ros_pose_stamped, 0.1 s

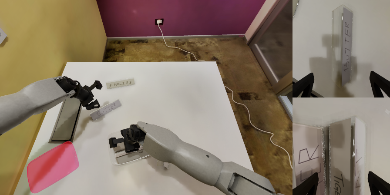R 361 172 55, 1 36 -93, 95 28 12, 69. L 569 356 139, 19 -28 -94, -82 -57 0, 79. Base. Head 0 58. Camera 161 58 838, 53 1 -85, 0 -100 -1
right_pose: {position: {x: 0.3612, y: 0.1720, z: 0.0554}, orientation: {x: -0.582, y: -0.792, z: -0.152, w: 0.104}}
right_gripper: {position: 0.0693}
left_pose: {position: {x: 0.5692, y: 0.3564, z: 0.1390}, orientation: {x: 0.872, y: -0.459, z: 0.150, w: 0.080}}
left_gripper: {position: 0.0793}
base: {forward: 0.0000, left: 0.0000, turn_left: 0.000}
head: {pan: 0.000, tilt: 1.016}

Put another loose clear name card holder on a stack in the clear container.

right_pose: {position: {x: 0.3480, y: 0.1731, z: 0.0975}, orientation: {x: -0.565, y: -0.804, z: -0.145, w: 0.115}}
right_gripper: {position: 0.0690}
left_pose: {position: {x: 0.5690, y: 0.3565, z: 0.1388}, orientation: {x: 0.872, y: -0.459, z: 0.150, w: 0.080}}
left_gripper: {position: 0.0803}
